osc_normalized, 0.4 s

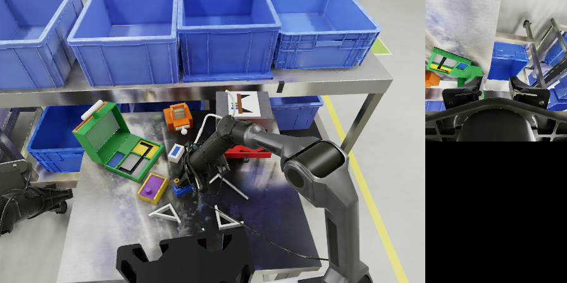R 337 19 59, -9 66 -75, 99 14 0, 13. L 268 332 162, 64 8 -76, -12 99 1, 43. Camera -116 -6 739, 65 -9 -76, -14 -99 0

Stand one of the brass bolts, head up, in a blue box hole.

[0.005, -0.006, -0.033, 0.000, 0.000, 0.000, 1.00, 0.000, 0.000, 0.000, 0.000, 0.000, 0.000, -0.04]
